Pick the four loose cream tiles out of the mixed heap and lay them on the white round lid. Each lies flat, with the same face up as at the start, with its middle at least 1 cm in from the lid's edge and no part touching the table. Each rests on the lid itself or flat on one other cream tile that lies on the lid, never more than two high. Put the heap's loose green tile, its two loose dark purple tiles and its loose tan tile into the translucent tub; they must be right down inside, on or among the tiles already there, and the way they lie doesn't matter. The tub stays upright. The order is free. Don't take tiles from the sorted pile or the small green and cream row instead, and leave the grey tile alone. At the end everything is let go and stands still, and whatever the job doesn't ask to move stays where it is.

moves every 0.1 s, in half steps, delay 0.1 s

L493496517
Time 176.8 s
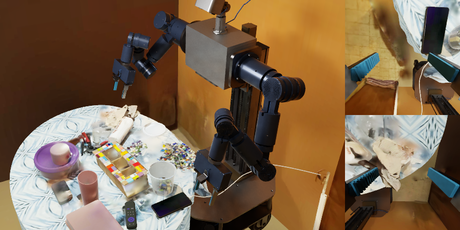C534 R426787727476596485446499584092e452766781 L528790538479597487445499584092e586768553

L486492536
L471484572502500497460
L460476601504500493460e423480514
L453470615507502493460e425452479
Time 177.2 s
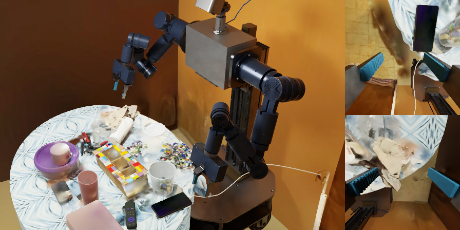C534 R426787727476596485446499584092e452766781 L524787549481597488445499584065e578767555

L454468616506502492469
L453472618504502491482
L451474621506504492493e408450530
L451494621506504492500e424464543
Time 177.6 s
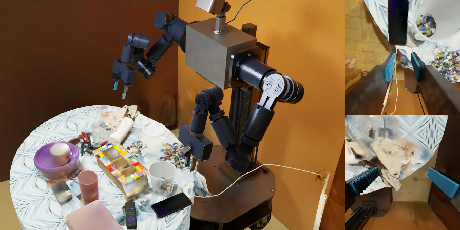C534 R426787727476596485446499584092e452766781 L514781574487599492445500584027e561757556

L451514621506502492500
L452534619506500492500
L454548616506500492500
L457552615507500490500e466496566
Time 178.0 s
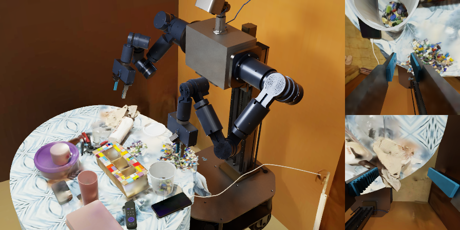C534 R426787727476596485446499584092e452766781 L504785598493600495447501585026e548753568

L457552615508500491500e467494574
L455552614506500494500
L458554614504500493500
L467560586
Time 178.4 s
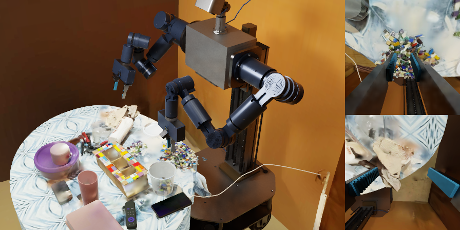C534 R426787727476596485446499584092e452766781 L495797621499600499447501585026e542752583

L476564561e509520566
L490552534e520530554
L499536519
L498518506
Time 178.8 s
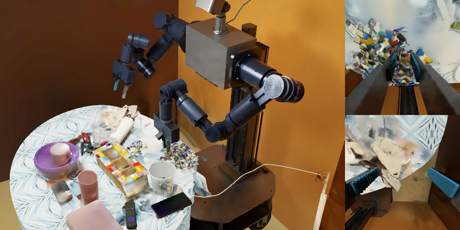C534 R426787727476596485446499584092e452766781 L491808632500600500448501585026e542754594

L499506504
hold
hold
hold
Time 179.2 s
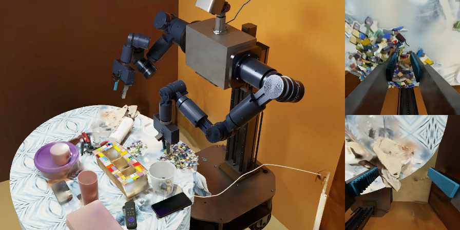C534 R426787727476596485446499584092e452766781 L491809632500600500447501585026e543755594

L499502490
L499504480
L498514470500498500500
L498522463e523526498
L500520471500498500500e524526511
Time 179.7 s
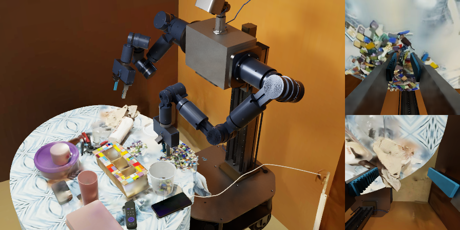C534 R426787727476596485446499584092e452766781 L490811628500600500447500585026e544756592

L503516485
L501508496
hold
hold
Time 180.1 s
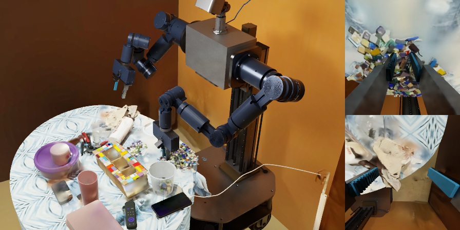C534 R426787727476596485446499584092e452766781 L490813625500600500446500584026e547759593

hold
L500506500502498501500
L499512497
L501512498
L500510500e509508518
L500506500e507508519
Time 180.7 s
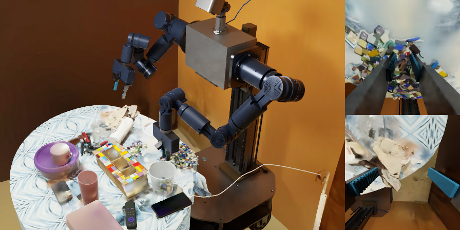C534 R426787727476596485446499584092e452766781 L490816624500600500446500584026e548760593

hold
hold
hold
L502500501500500500483
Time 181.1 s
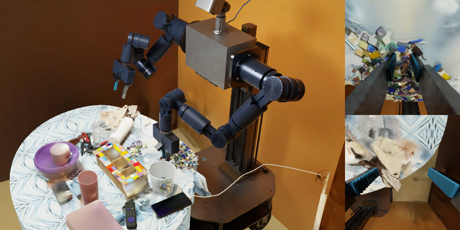C534 R426787727476596485446499584092e452766781 L490816623500600500445500584026e549761594

L502500501500500500483
L499500502500500500495
hold
hold
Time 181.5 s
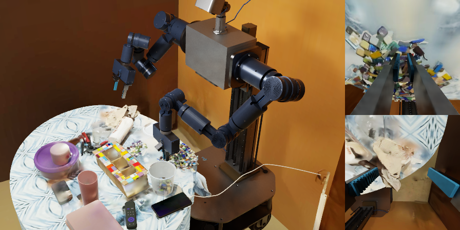C534 R426787727476596485446499584092e452766781 L490816623500600500445500584013e549761595

hold
L500500500500500500505
L500484500
L500470500
L499440487
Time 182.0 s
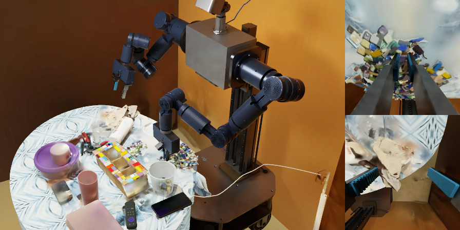C534 R426787727476596485446499584092e452766781 L491815624500600500446500584013e548760595

L499414473
L495404446
L493406423
L495412410
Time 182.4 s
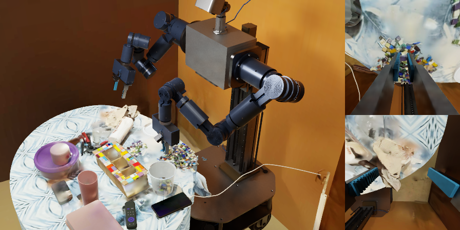C534 R426787727476596485446499584092e452766781 L490797616500600500446500584013e544755591

L495416406
L496434394e485450406
L495450384e496450390
L496494382
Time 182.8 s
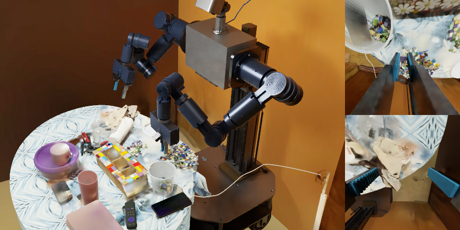C534 R426787727476596485446499584092e452766781 L489782595500600500446500584013e541747578

L496534390
L500580431
L502608472e542538473
L504604493e535536487
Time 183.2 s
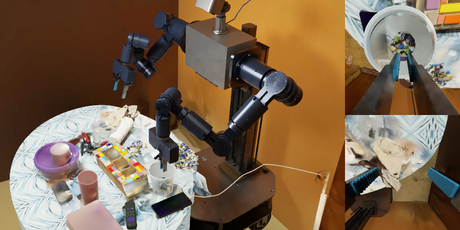C534 R426787727476596485446499584092e452766781 L488791577499600500446500584013e546748564

L505588496
L503560499
L500538500
L500518500
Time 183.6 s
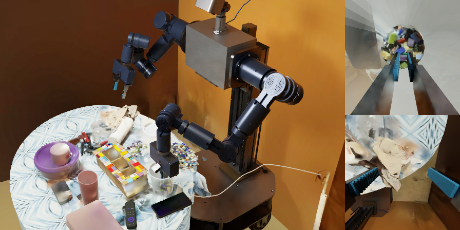C534 R426787727476596485446499584092e452766781 L489807577500600501446499584013e552754563

L502504501
L500500500
hold
L500498500500500500514
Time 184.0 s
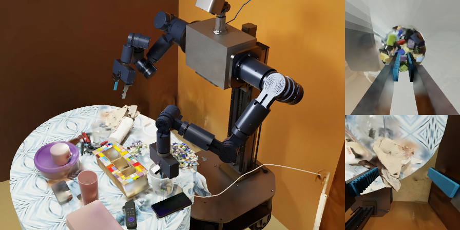C534 R426787727476596485446499584092e452766781 L489809577500600500446499584013e552754563

L501498498500500500507
hold
hold
hold
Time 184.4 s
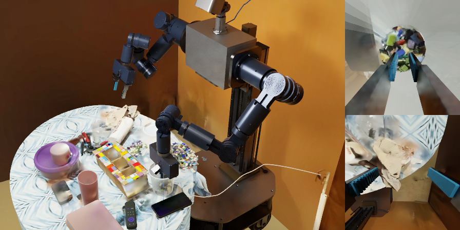C534 R426787727476596485446499584092e452766781 L488809577500600501446499584021e552754563

hold
L500480500
L500462500
L498424499
L498394499
